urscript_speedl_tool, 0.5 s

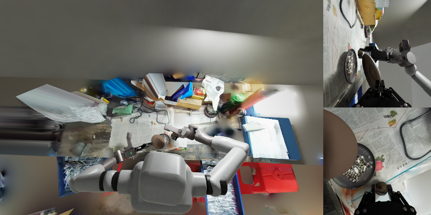R 102 1345 296, -35 93 15, 39 0 92, 28. L -60 1271 218, 92 0 39, 0 -100 0, 3. Camera 1375, 1 93 37, 100 -1 0

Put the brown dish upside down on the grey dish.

speedl(in_tool([0.002, -0.007, 0.016, 0.00, 0.00, 0.00]), a=5) # right
rq_move(255) # right
speedl(in_tool([0.000, 0.000, 0.000, 0.00, 0.00, 0.00]), a=5) # left
rq_move(255) # left
